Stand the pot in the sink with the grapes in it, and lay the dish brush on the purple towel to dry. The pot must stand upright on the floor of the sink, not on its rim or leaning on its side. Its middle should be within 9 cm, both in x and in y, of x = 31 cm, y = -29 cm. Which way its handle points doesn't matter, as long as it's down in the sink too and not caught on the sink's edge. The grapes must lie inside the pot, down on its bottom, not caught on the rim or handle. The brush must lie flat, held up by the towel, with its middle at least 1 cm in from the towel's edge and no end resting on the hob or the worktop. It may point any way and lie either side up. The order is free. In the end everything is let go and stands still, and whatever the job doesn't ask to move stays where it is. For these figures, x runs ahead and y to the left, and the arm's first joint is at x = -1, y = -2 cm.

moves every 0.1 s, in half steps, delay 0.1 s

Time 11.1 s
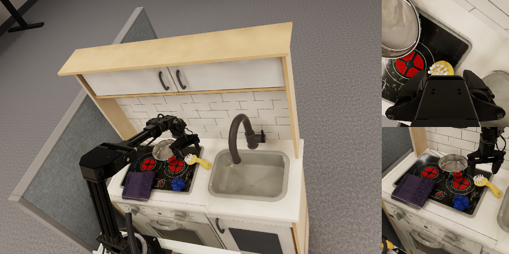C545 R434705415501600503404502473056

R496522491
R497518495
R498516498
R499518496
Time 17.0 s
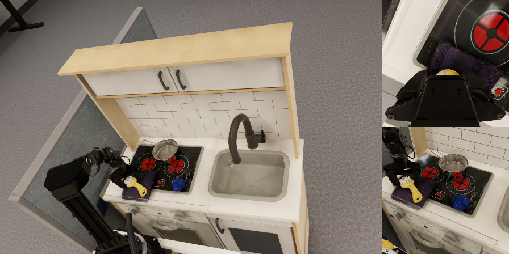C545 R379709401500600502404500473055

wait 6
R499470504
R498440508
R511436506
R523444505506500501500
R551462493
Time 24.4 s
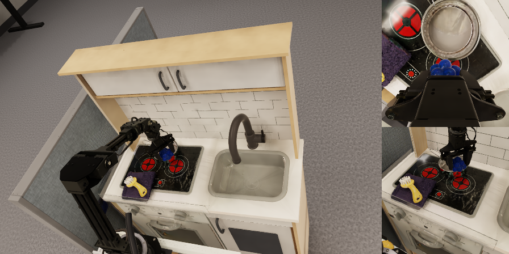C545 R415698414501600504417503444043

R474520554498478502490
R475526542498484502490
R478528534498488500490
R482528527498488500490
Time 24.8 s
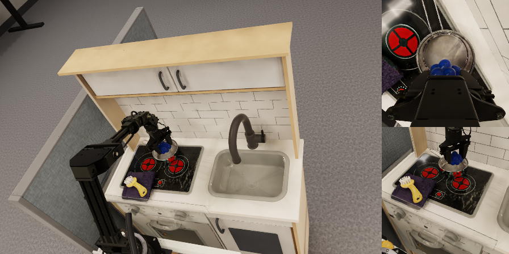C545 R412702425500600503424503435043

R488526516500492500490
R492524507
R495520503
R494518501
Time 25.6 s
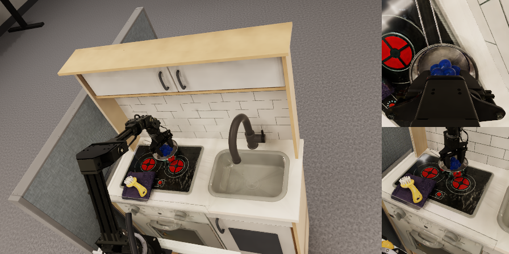C545 R410709427501600503427502432043

R494510499
R494504501
R494500501500498500514
R494500501500498500507
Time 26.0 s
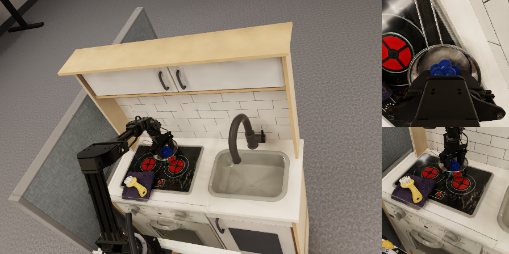C545 R410711427501600503427502432044

R496500501500498500506
R496500501
hold
hold
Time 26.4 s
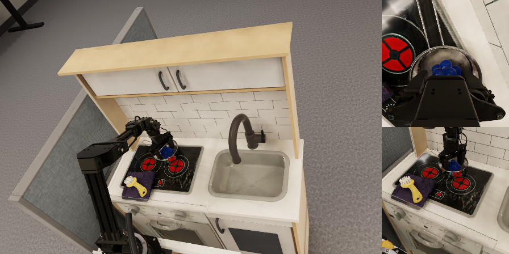C545 R409711427501600503427502432051

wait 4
R502472502
R501446506
R499440506
R498442510
R485462513502494498485
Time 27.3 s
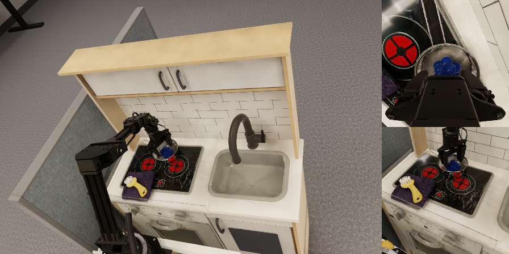C545 R409706427500600500427500431051

R473482519502490498485
R457490530502484500491
R452494531500482500500
R457498530500484500500
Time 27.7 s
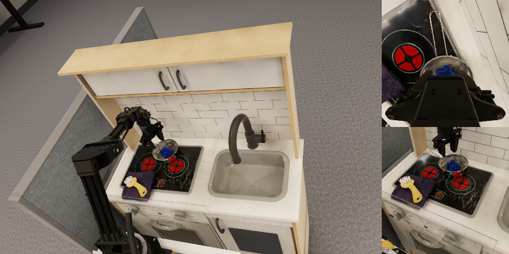C545 R404700432500600504432503426037

R463506521498488500500
R471506518500492500500
R477506513500492500500
R481504510498492500500
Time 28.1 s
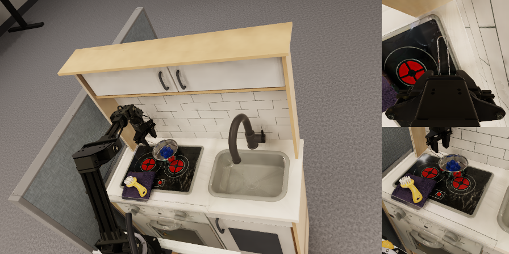C545 R397701436500600504438503421037

R486502509
R488502510500496500500
R488502510
R488502508498496500500
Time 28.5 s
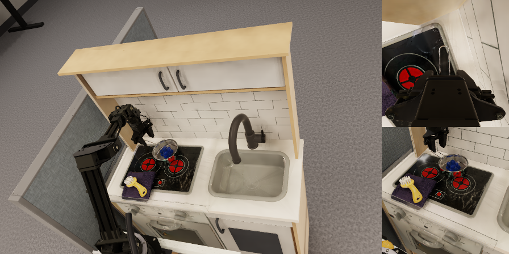C545 R394702438499600503441502419037

R488502508
R493502505
hold
hold
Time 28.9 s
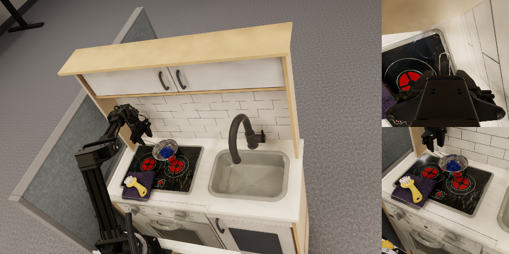C545 R392703439499600503443502418037

hold
hold
hold
hold
hold
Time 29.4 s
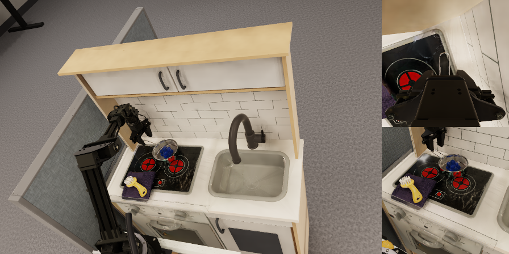C545 R392702439499600503443502418037

R498514498
R498530498
R498538498
R498542498
R498528498
R498512498
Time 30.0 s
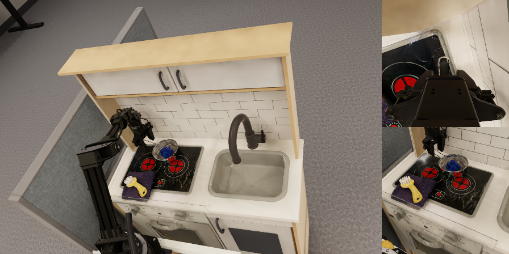C545 R392708439500600502443502418037

R498504498502498500464
R498502498502498500464
R498500500500500500477
R498500500500500500483
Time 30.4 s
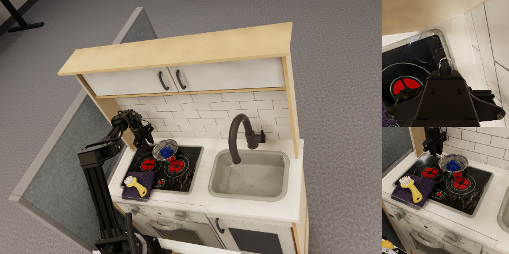C545 R392709439500600502443502418018

R500498500502500500483
R498498500500500500483
R500482502
R499460504
R500456502
R501454506
R503468505
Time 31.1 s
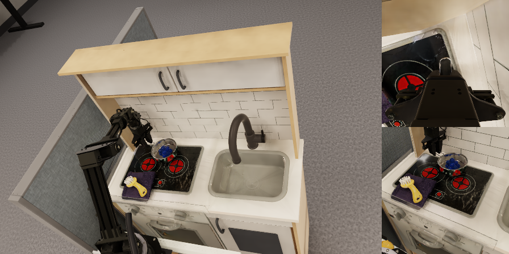C545 R392707438499600499443499418018

R503480505
R502488502
R504490501
R502490502
R502490502
R502492502
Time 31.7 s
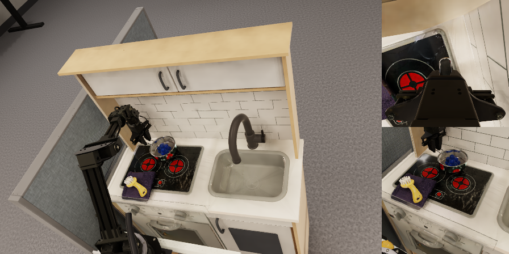C545 R392704439499600500443500418018

R502494500
R502496500
hold
hold
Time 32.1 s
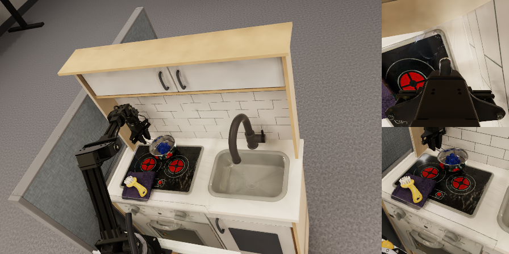C545 R392703439499600501443501418018

hold
R527500489
R554498477
R564490469
R577490465
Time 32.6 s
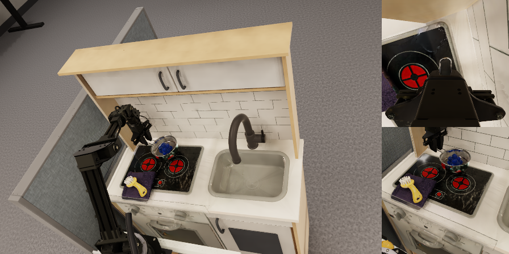C545 R395702436500600500446499416018

R567488472502506500490
R566490469502506500490
R569492466
R566492467
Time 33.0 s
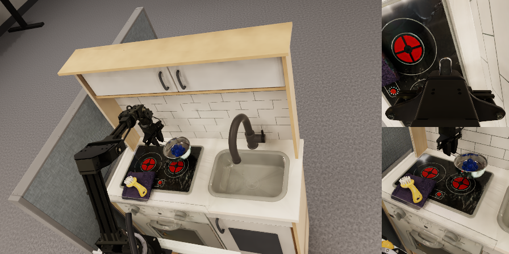C545 R408701430500600500445499417018

R568494468502506500490
R569496466
R567496465
R569498466
